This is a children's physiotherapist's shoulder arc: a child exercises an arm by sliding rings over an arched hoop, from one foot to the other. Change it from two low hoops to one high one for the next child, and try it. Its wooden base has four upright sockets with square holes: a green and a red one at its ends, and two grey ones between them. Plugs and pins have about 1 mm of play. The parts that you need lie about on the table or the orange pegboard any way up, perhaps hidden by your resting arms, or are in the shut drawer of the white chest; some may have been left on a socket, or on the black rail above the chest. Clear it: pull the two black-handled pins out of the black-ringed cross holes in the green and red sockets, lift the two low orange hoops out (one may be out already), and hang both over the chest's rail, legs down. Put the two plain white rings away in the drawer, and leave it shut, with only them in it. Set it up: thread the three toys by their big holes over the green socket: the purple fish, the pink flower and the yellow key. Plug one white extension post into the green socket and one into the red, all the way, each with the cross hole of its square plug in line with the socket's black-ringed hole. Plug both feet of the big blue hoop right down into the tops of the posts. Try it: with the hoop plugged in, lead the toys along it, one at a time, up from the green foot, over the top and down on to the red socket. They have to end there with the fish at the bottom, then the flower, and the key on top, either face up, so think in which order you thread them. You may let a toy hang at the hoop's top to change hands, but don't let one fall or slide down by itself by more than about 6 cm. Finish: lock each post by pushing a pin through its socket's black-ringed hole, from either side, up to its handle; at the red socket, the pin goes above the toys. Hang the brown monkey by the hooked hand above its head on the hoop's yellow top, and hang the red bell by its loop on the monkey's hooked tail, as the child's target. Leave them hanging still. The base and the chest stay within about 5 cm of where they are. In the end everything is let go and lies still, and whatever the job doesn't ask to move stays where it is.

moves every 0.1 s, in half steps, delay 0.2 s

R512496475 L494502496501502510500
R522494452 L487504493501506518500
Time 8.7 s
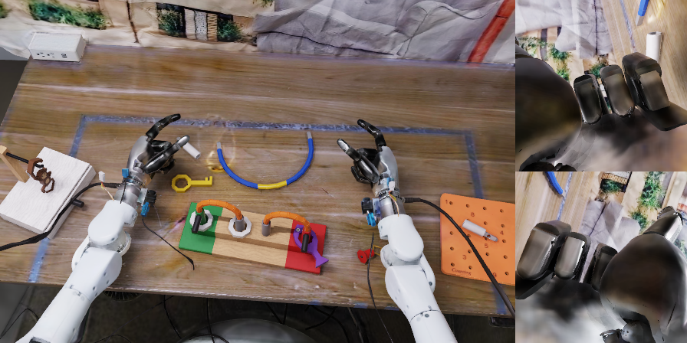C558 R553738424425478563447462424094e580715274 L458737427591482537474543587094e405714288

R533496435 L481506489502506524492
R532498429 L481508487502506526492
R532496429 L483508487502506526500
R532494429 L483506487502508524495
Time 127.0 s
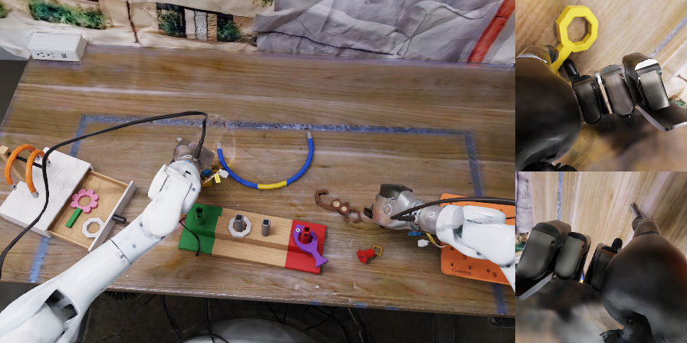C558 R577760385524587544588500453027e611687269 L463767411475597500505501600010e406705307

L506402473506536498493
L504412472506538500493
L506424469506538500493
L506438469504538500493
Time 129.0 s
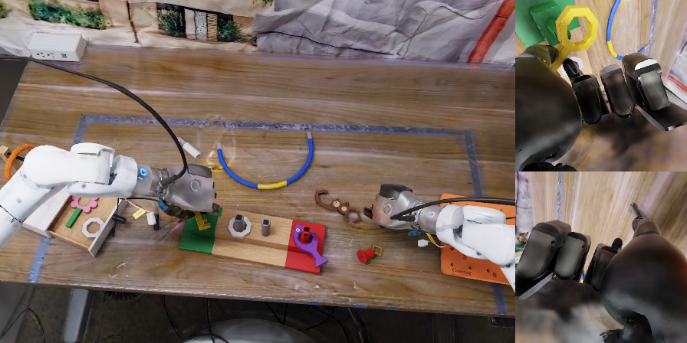C558 R577760385524587544588500453027e611687269 L469740374494597523596500527010e379679306

L504500496502508500493
L504502494502510498493
L504504494502510498493
L505504494500510500493
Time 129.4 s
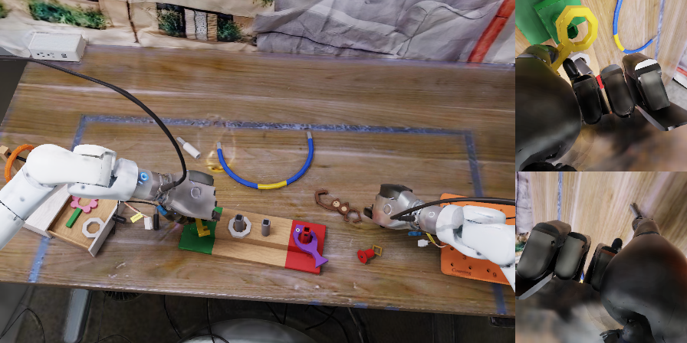C558 R577760385524587544588500453027e611687269 L469742372495597524598500520010e380680307

L505502494500508500493
L504498500
L502494504
L502494504
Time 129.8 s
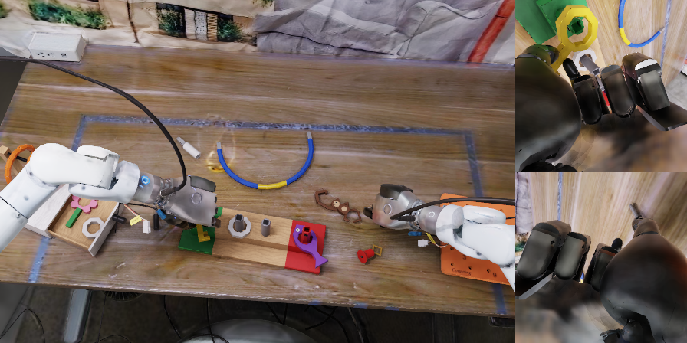C558 R577760385524587544588500453027e611687269 L469743370496597523599500516010e381681307

L502494504
L502494504
L502494504
L502494504
L502494504
L502494502
L502496502
hold
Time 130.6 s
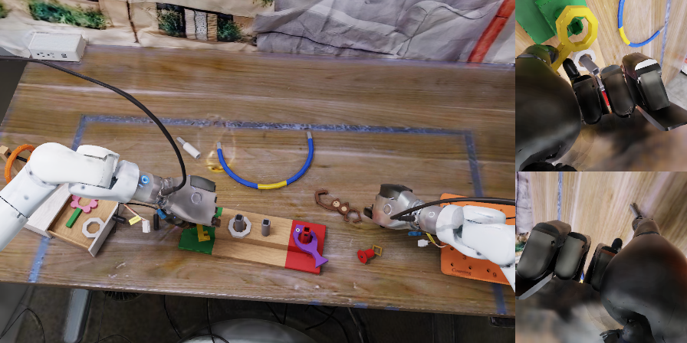C558 R577760385524587544588500453027e611687269 L469743371497597524599500515010e382681308

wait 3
L502506502498502504493
L502516504497506508493
L502532502496506506493
L500544502498502506493
L500532498
L502528496e498494504
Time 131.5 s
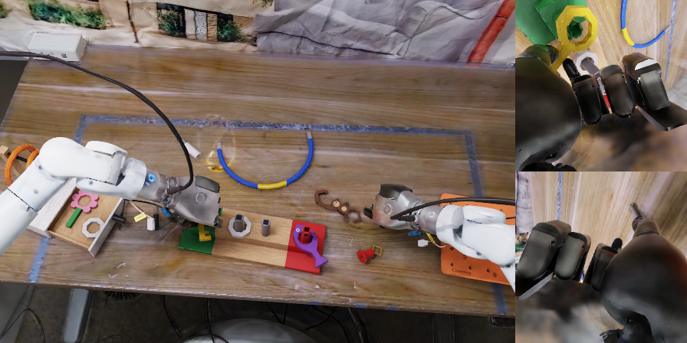C558 R577760385524587544588500453027e611687269 L469748372492597523599505512010e384682311

L500530500e496492502
L496532498
L498526498
L500516500
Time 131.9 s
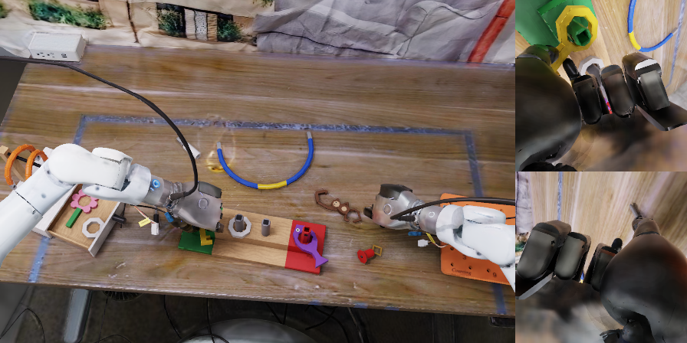C558 R577760385524587544588500453027e611687269 L470753372492597523599505512010e384682311

L500516498
L500516498
L500520498
L500520498e498494502
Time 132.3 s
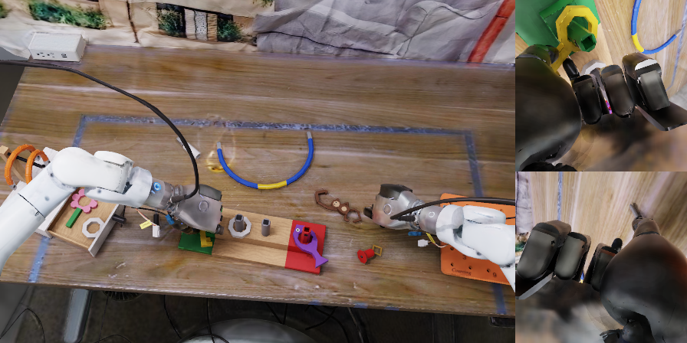C558 R577760385524587544588500453027e611687269 L470756372492597523599505512010e385682311

L500516496e496492502
L496508498500500500524
L500502500500500500524
L500500500500500500516
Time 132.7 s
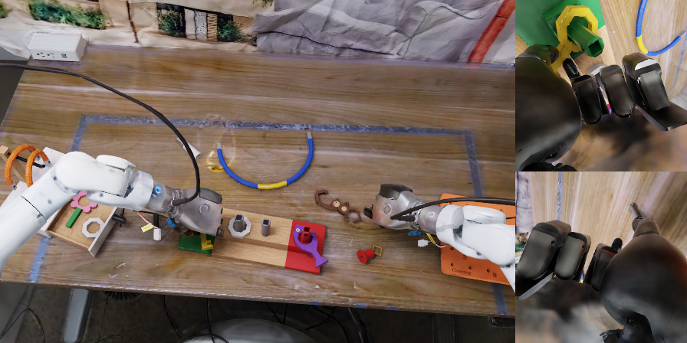C558 R577760385524587544588500453027e611687269 L470758372492597522599505512012e385682311

hold
hold
hold
hold
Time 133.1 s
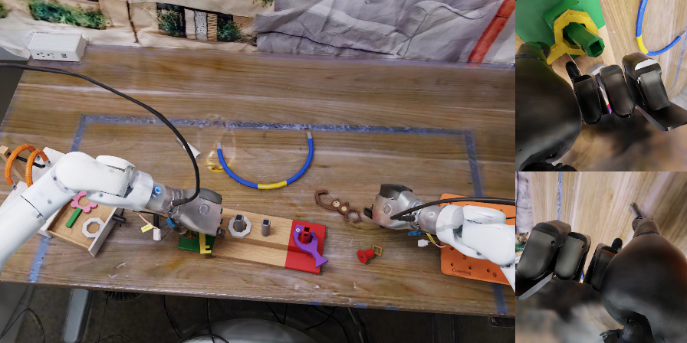C558 R577760385524587544588500453027e611687269 L470758372492597523599505512028e384682311

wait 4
L500482500
L500462498
L490436503502496500500
L481422508504492498500
L458416521504484496509
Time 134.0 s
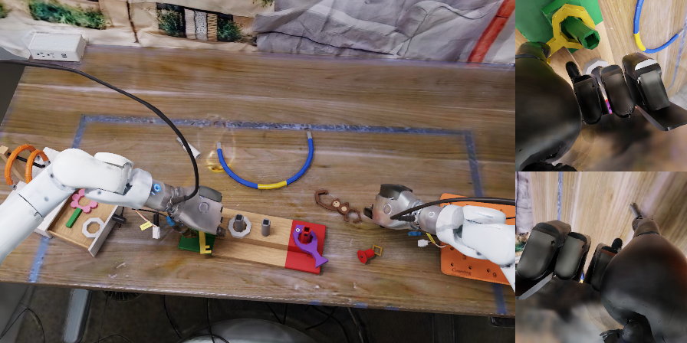C558 R577760385524587544588500453027e611687269 L470752370493597521599504513028e382679310

L440416527504476496509
L430438532506474498514
L434456527504474498510
L445474516502478498506
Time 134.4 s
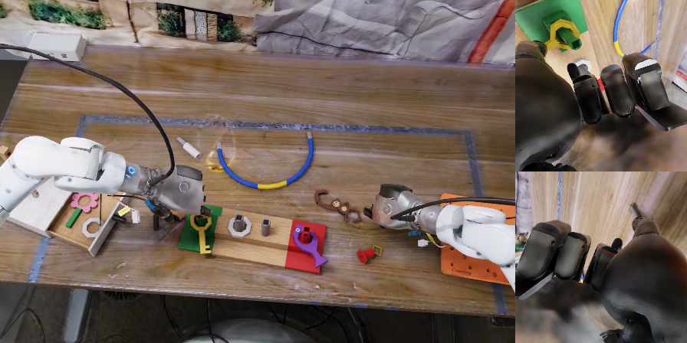C558 R577760385524587544588500453027e611687269 L459736376493597523596501528040e375671305

L441488521502478498511
L436500521502474498510
L439506519500476498505
L441508517500476500510e487494465
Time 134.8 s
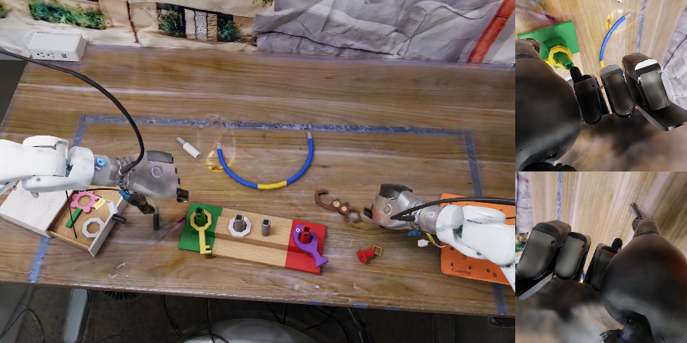C558 R577760385524587544588500453027e611687269 L448733380491597523590498544053e369665297

L437512521500474498510e489494465
L438510523500474500506
L436508523500474500500
L434510521500472500500
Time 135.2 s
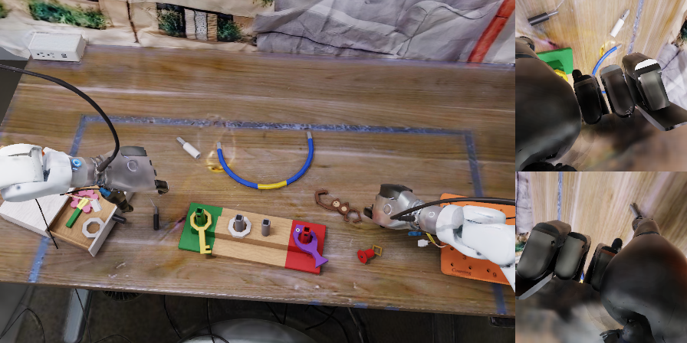C558 R577760385524587544588500453027e611687269 L436734384488597521581497558061e366662290

L439512519500476502500
L439512521500474502505
L436512523500472500505
L439512521500476502500
